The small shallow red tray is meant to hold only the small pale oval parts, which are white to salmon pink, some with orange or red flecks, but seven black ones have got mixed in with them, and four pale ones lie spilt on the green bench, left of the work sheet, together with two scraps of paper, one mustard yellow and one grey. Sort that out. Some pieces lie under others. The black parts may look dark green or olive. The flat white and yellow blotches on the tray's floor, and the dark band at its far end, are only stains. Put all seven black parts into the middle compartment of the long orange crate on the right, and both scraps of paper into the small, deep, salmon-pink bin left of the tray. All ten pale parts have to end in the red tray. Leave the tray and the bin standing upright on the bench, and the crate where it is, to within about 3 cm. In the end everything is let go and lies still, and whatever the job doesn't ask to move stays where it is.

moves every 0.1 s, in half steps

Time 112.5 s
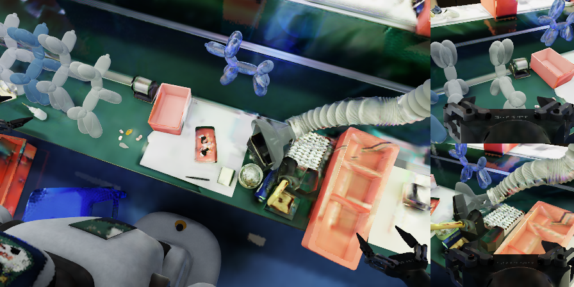C570 R601677253486561578599501517103e541645143 L356675339552559562576503435102e315641203

R498498506e504498501
R496496522500496500500e514494508
R489492547501490498500e530488519
R481488572501486498500e544482529
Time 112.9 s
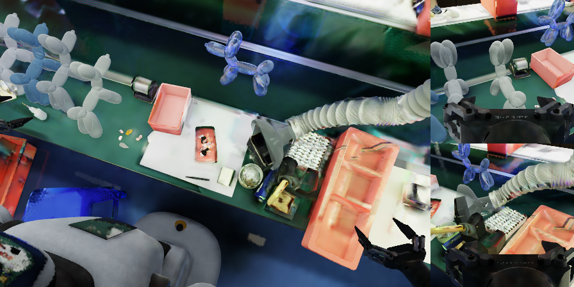C570 R600676259483560578598501521103e545643146 L356675339552559562576503435102e315641203

R471486592499484498500e555476539
R460484609499480498500e565468550
R446484622499476498500e572462562
R434488629497474497500e574456574
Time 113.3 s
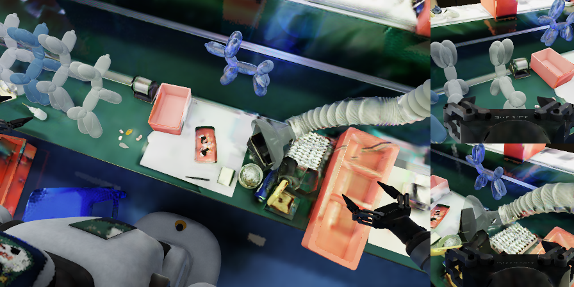C570 R592673282473561574594499535103e558637157 L356675339552559562576503435102e315641203

R416492634495470494500e575450586
R400496636493470494500e573444600
R386502634491470495500e568438611
R373512623489468495500e558434623
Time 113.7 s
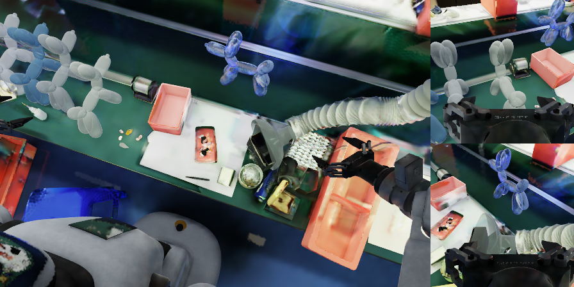C570 R575671307462564567586498551103e571627174 L356675339552559562576503435102e315641203

R361526612485468494500e549432633
R353534597484470491500e535428637
R354538581483470487500e520422641
R352546565483470487500e506424645
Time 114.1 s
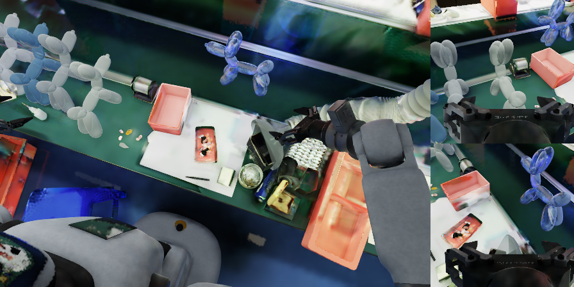C570 R546677328454573550574500568103e578612202 L356675339552559562576503435102e315641203

R357558548482472484500e489428645
R366566530480474482500e475432643
R375570516480476482500e460434638
R388574505481478480500e450438631
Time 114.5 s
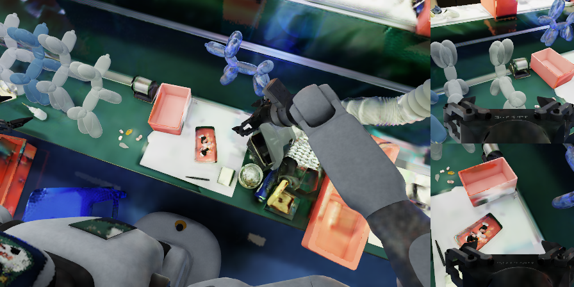C570 R515692337456585530559502581103e572597234 L356675339552559562576503435102e315641203

R404574493482480476500e440444622
R419572485484482475500e433450610
R433568479486484477500e428456598
R448562477488486478500e427464587
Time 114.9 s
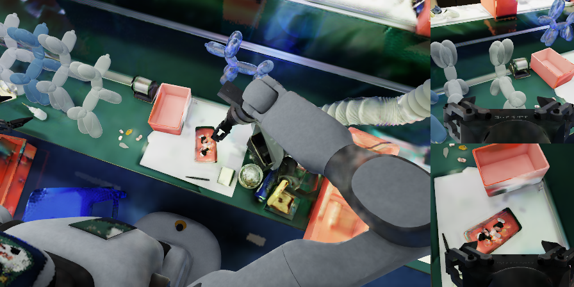C570 R500706334469594516550502587103e559587256 L356675339552559562576503435102e315641203

R461556476490486478500e428470575
R469548477492488479500e432476564
R481542480493490481500e439482551
R487532482494492486500e452486538
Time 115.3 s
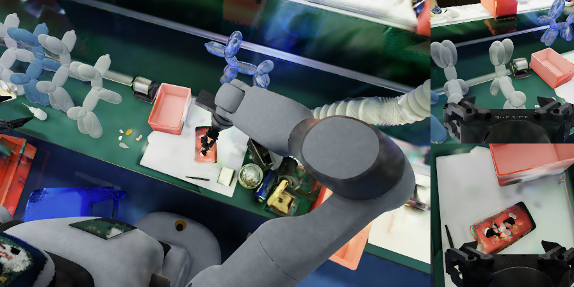C570 R494715330481598509543501590103e546582268 L356675339552559562576503435102e315641203

R493522488497494489500e463490527
R498512493498496493500e479494515
R499504496e492498506
hold
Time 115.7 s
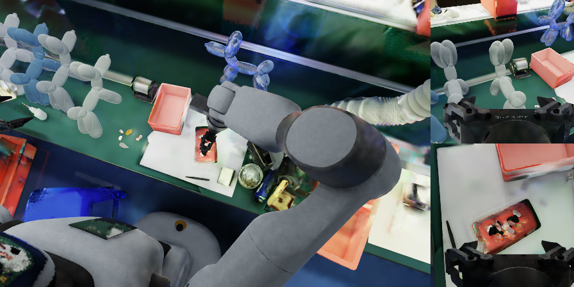C570 R493717329484599507541500591103e542581271 L356675339552559562576503435102e315641203

hold
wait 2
R497504503500510500460
R494508505500520500460
R492512506500526500460e482494511
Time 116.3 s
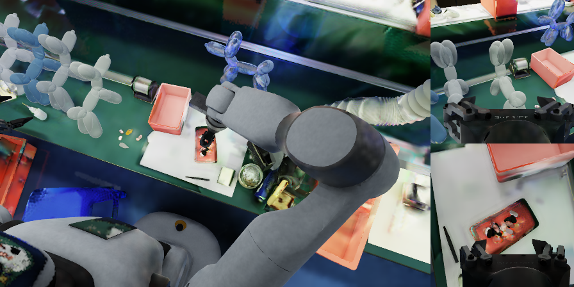C570 R493718330485599508551500586069e542582271 L356675339552559562576503435102e315641203

R490512505500532500460e473488513
R494512507501532498472
R494514507500532500485
R490514505500532500500e477496516
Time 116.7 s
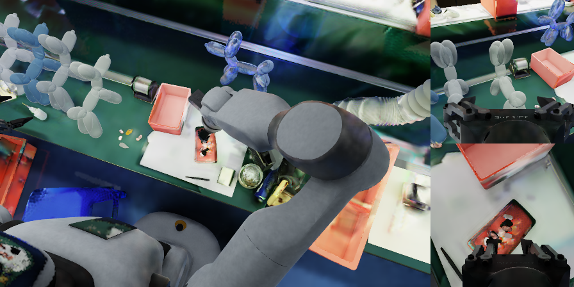C570 R491721332488598512571500570038e539582274 L356675339552559562576503435102e315641203

R490514505500532500500e468492516
R494512507501530498500
R494512507500530500500
R491510502500518500500
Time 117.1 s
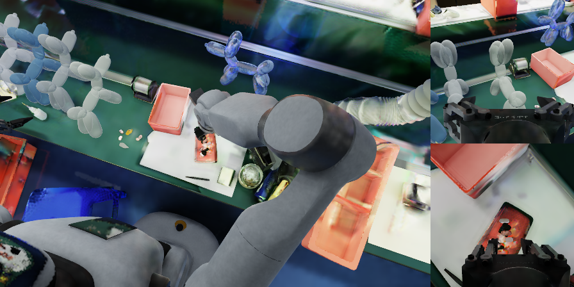C570 R490723334491599515585500553038e535582276 L356675339552559562576503435102e315641203

R493508502500514500500
R493508504500520500500
R493510504500520500500
R493506504500512500500
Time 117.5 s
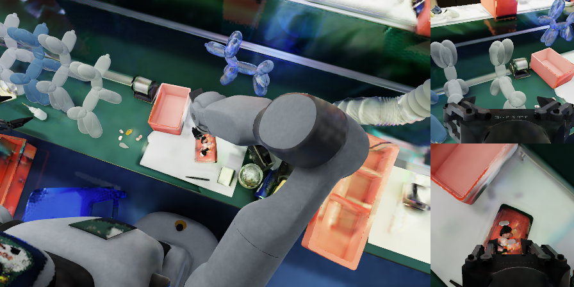C570 R488724334493599515591500542038e534583278 L356675339552559562576503435102e315641203

R494506505500514500500
R494506507500518500500
R497504503500510500500
R499502504e511512499
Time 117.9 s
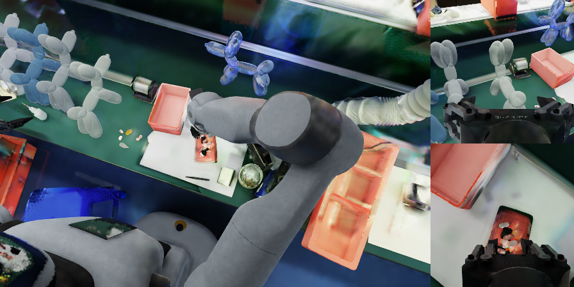C570 R488725335494599516594500534038e533584279 L356675339552559562576503435102e315641203

Re513510498
hold
hold
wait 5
R499518504500500500490
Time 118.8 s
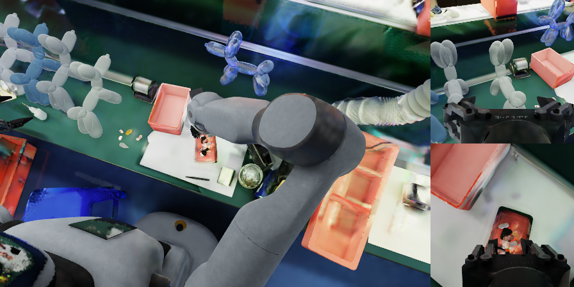C570 R488726335494599516594500533036e535586279 L356675339552559562576503435102e315641203

R498536506500500500490
R496546505500500500493
R496542505
R497536503e511542512
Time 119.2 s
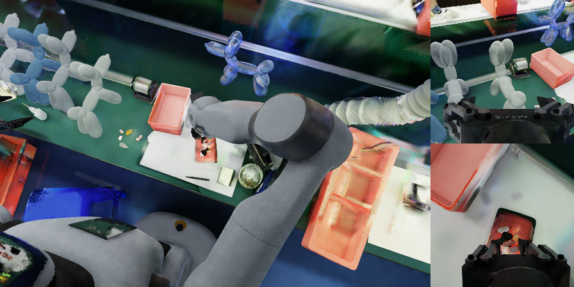C570 R488734337494598516594500533029e534592282 L356675339552559562576503435102e315641203

R498522501e515534504
R496516501
R496516505
R497516503
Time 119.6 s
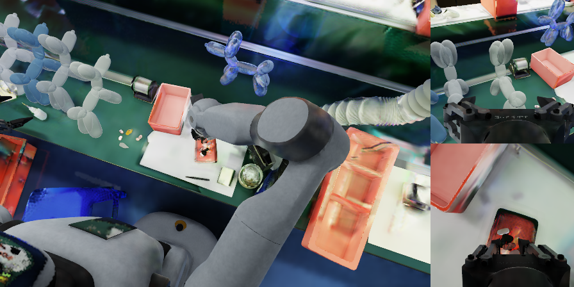C570 R487737337494598516594500533029e536597283 L356675339552559562576503435102e315641203

R498514501
R498512499e510520501
R498512499e510522501
R496512501
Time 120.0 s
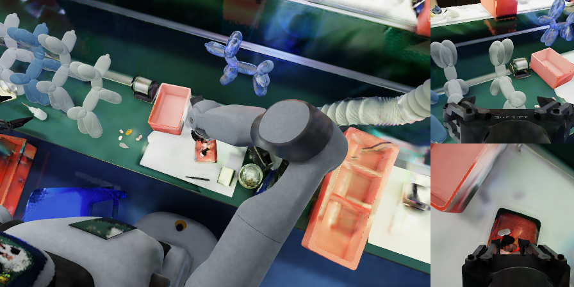C570 R487740337494599516594500533029e537600284 L356675339552559562576503435102e315641203

R499510504
R499506502
R496502499
R496502499
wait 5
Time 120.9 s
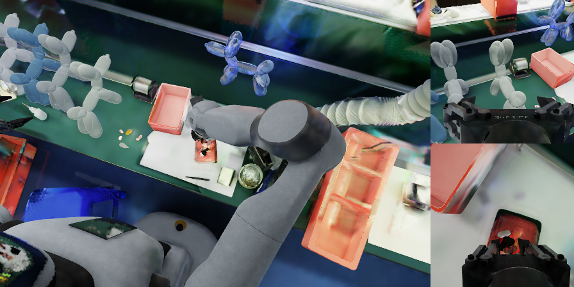C570 R487741338494598516594500533029e537601284 L356675339552559562576503435102e315641203

hold
R500502500
R500506500
R500504500
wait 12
R500502500
R500500500
R500500500500500500495
R500500500500500500495
R500500500500500500495
R501500498500500500493
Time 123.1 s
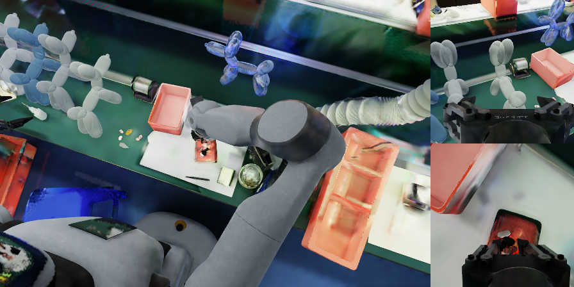C570 R487741338494598516594500533026e537601284 L356675339552559562576503435102e315641203

R501500498500500500493
R501500498500500500493
R501500498500500500493
R500500500500500500493
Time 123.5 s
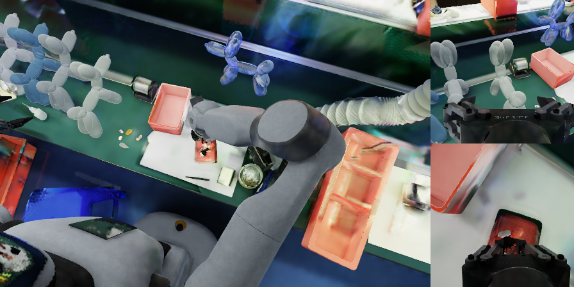C570 R487741338494598516594500533019e537601284 L356675339552559562576503435102e315641203

R500500500500500500493
R502500501500500500495
R502500501500500500495
R500478500500500500506
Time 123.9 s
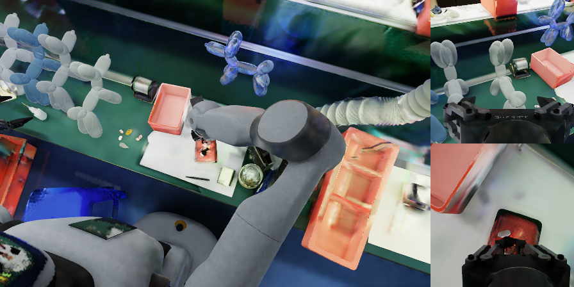C570 R487741338494598516594500533019e537601284 L356675339552559562576503435102e315641203

R500458500
R513440499500488500500
R524438495500478500500
R536438492502470501500
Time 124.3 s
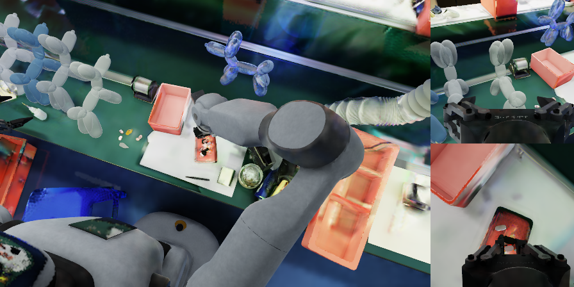C570 R490730337492599515589500545019e539592279 L356675339552559562576503435102e315641203

R539442486500466500500
R539450486500470500500e492436471
R534454491502472501500e475432478
R524474495501484496500
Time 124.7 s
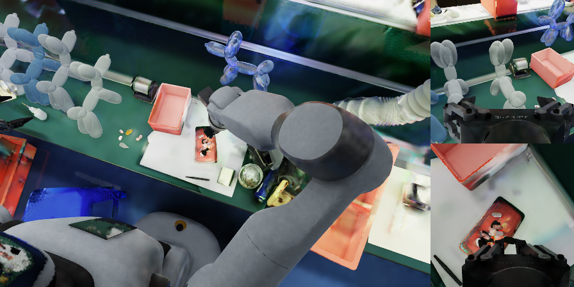C570 R497721334489598514578500563019e540582273 L356675339552559562576503435102e315641203

R510492501
hold
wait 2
R514488487
R528478477498498499500
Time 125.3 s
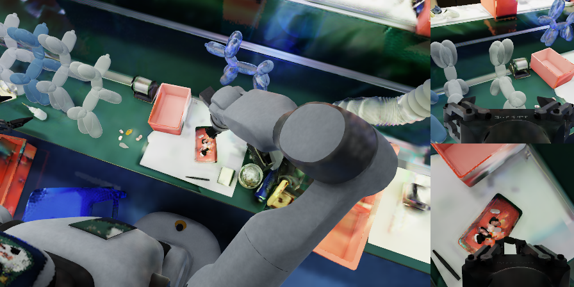C570 R498720333489599513577500563019e540580272 L356675339552559562576503435102e315641203

R542470469e495452465
R546468463500498500500e488444463
R553466461501496498500
R551466461
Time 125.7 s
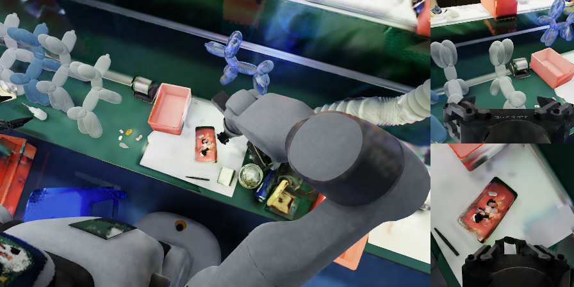C570 R507713326489599512576500565019e540571264 L356675339552559562576503435102e315641203

R550468463500498500500e498458456
R550470463498496499500e486456461
R559472463
R558474467501498498500
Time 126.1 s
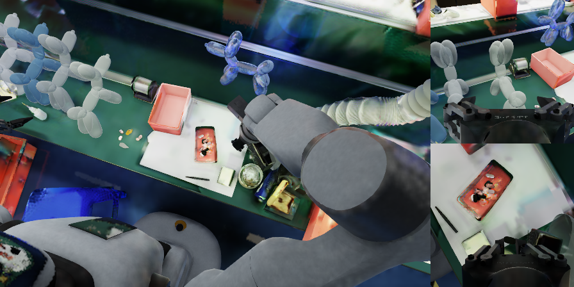C570 R518707318490599511574500567019e540563255 L356675339552559562576503435102e315641203

R558478467
R557480469500498500500e495474467
R560482472e491476472
R567484471499498498500
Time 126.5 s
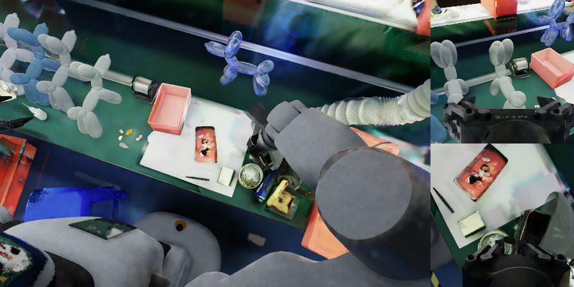C570 R531703311490599510572500569019e541559247 L356675339552559562576503435102e315641203

R566488473501498498500
R567490478501498498500
R566494480
R568494482500498500500
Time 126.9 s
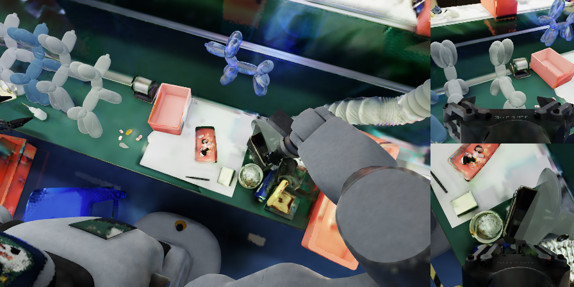C570 R544702305490599509571500571019e544559242 L356675339552559562576503435102e315641203

R568496482
R571498485501498498500
R571500485
R569500485500498500500
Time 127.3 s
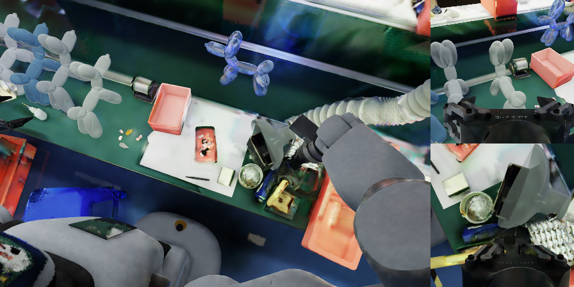C570 R558702301491599509569500572019e548560239 L356675339552559562576503435102e315641203

R570500483
R571502483501498498500
R571504483
R570504483
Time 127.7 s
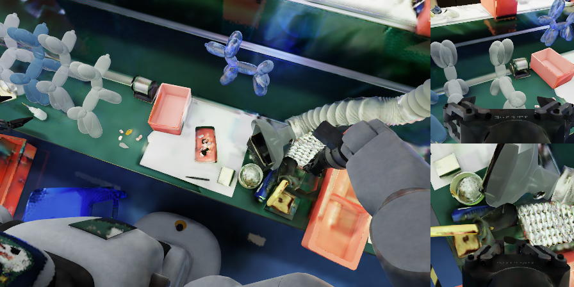C570 R570702298491599509568500574019e551562237 L356675339552559562576503435102e315641203

R571504483500498500500
R571504485
R573506486499498498500
R573508486
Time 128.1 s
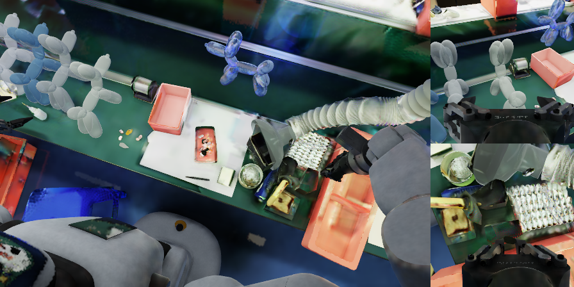C570 R586703295491599508566500575019e555567236 L356675339552559562576503435102e315641203

R571508485500498500500
R573508486
R574510488499498498500
R574512488
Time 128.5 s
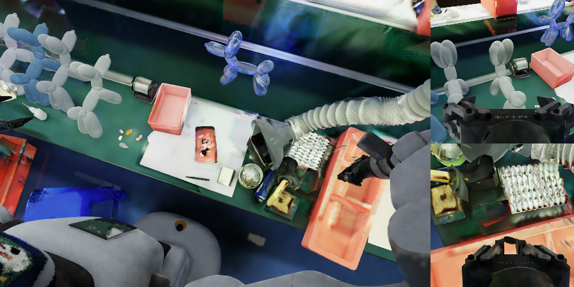C570 R599705292491599507564500577019e560573237 L356675339552559562576503435102e315641203

R570522489501498498500e529542502
R567530490501496498500
R555542491
R550550494
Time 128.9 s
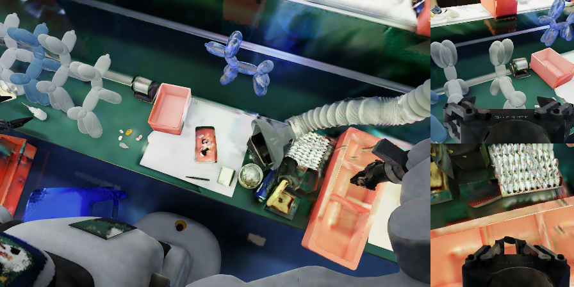C570 R611712290492599507563500578019e565582239 L356675339552559562576503435102e315641203

R537560494
R528562496
R513538498
R506534500
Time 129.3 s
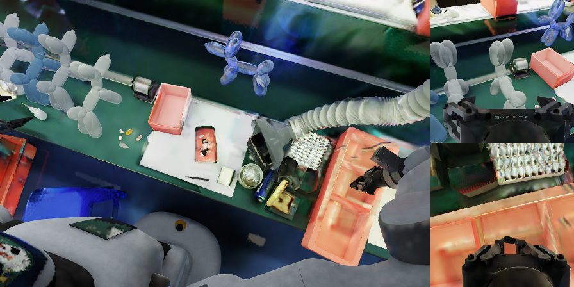C570 R616722289492599506563500578018e568590242 L356675339552559562576503435102e315641203

R505536506
R502538499
R504528499
R504522501
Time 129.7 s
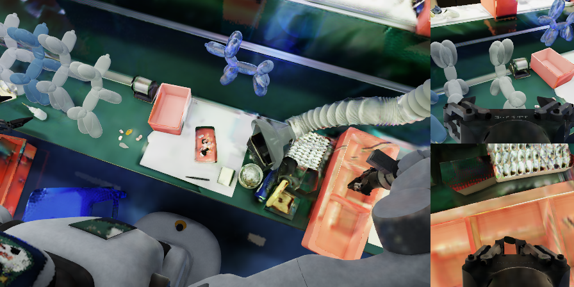C570 R616728289492599506563500578018e569595244 L356675339552559562576503435102e315641203

R502520501
R501516502
R501514502
R501512502
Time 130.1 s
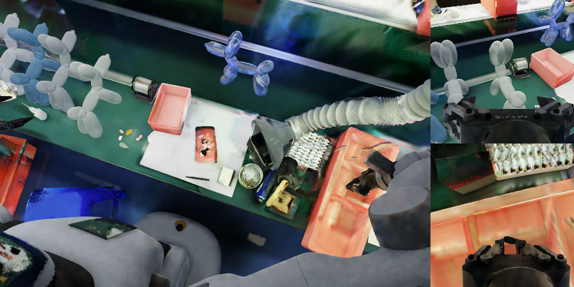C570 R617732289492599506563500578018e569597245 L356675339552559562576503435102e315641203

R499512502
R499510502
R501510502
R501506502500500500514
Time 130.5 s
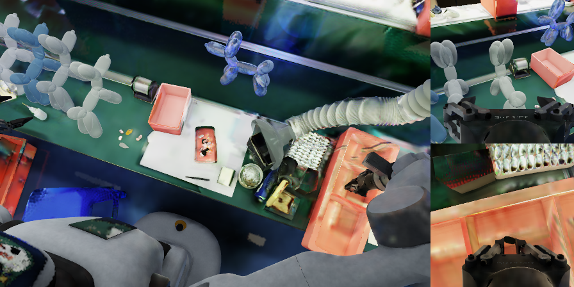C570 R617734289492599506563500578020e570599245 L356675339552559562576503435102e315641203

R501502502500500500513
R501498502500500500510
hold
hold
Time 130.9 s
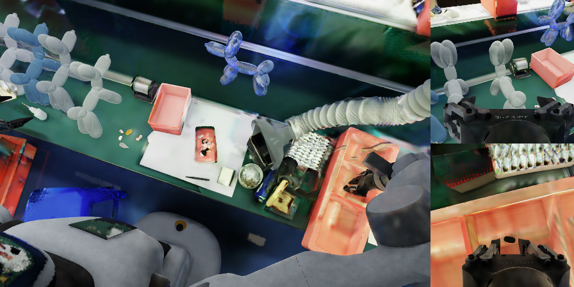C570 R617734289492599506563500578030e569598245 L356675339552559562576503435102e315641203

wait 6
R500478500
R500456500
R498438501
R494432500
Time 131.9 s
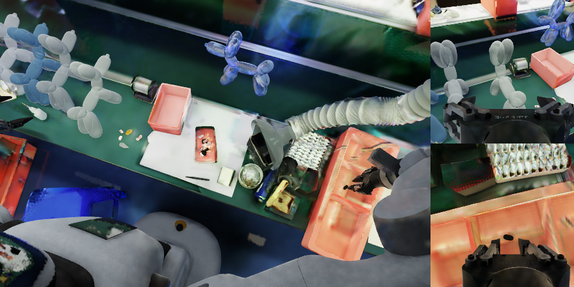C570 R616725289492599506563500578030e568592243 L356675339552559562576503435102e315641203

R485430502
R478432504
R463440504500498500494
R455446506500498500494
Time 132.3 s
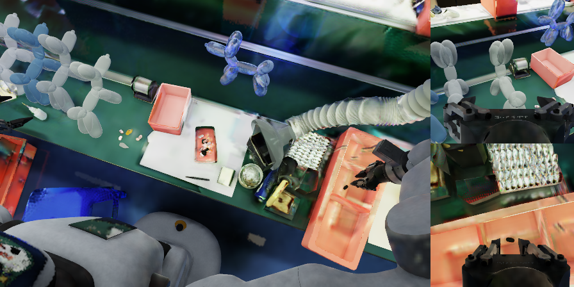C570 R611711290492599506563500578028e565582239 L356675339552559562576503435102e315641203

R444458507501500502495
R438466507
R431478507
R428484510
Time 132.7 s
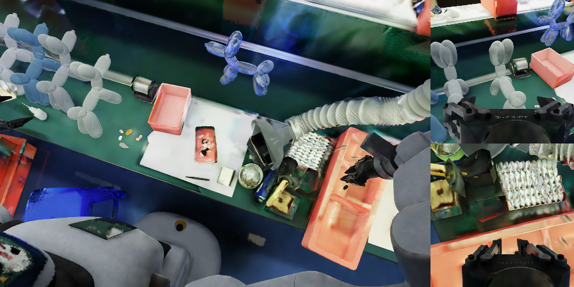C570 R601705292492599507563500578025e561574236 L356675339552559562576503435102e315641203

R426490510
R426490510
R425492514
R425492516501498502500
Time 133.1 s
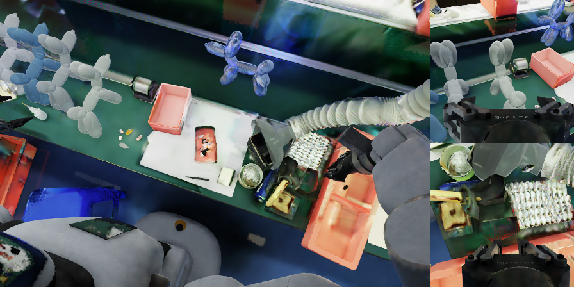C570 R585703295491599507563500578025e556567236 L356675339552559562576503435102e315641203

R425494514e485482494
R427496514
R426496518
R428496519
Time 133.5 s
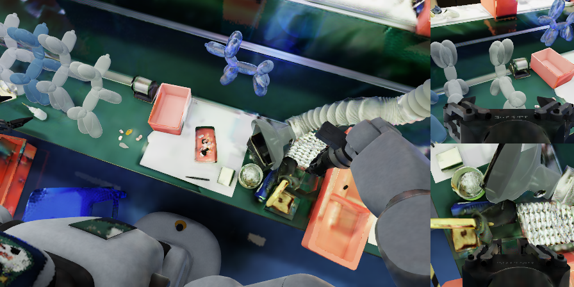C570 R572702298491599507563500578025e553564236 L356675339552559562576503435102e315641203

R429498517501498502500
R429498517
R429498517
R428498519
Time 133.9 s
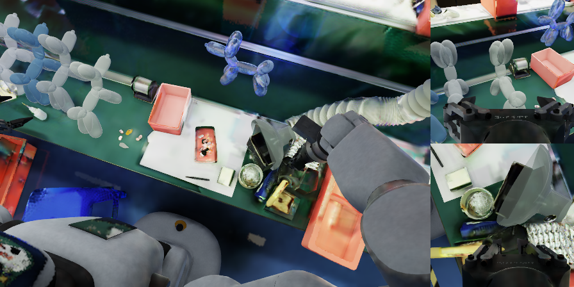C570 R558702302490599508563500578025e549561238 L356675339552559562576503435102e315641203

R428500519
R430500519
R429502517501498502500
R429504515
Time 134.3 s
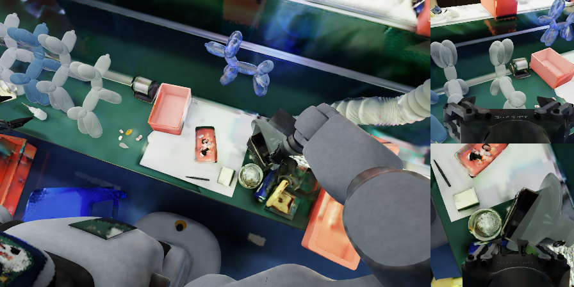C570 R544701307489599509563500578025e546560241 L356675339552559562576503435102e315641203

R430508513
R429510515
R430514513
R430516513
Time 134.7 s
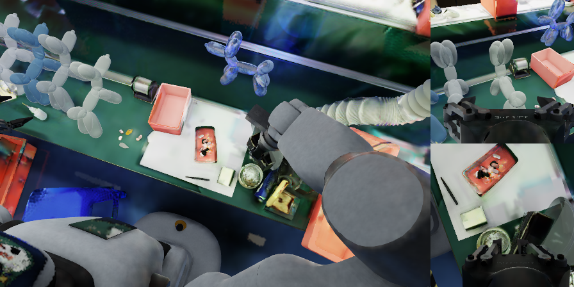C570 R530703311489599509563500578025e542560247 L356675339552559562576503435102e315641203

R430518511
R432520512501498502500
R433522510
R433524508
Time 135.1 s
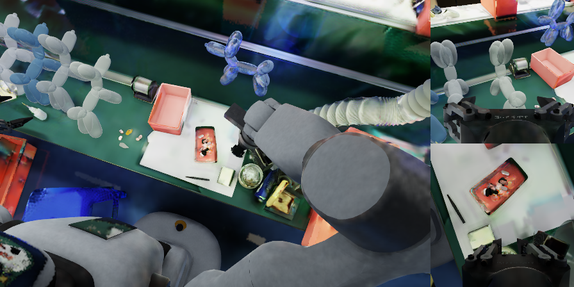C570 R515707314488599510563500578025e539562254 L356675339552559562576503435102e315641203

R433528508
R433530508
R436534506
R440534506
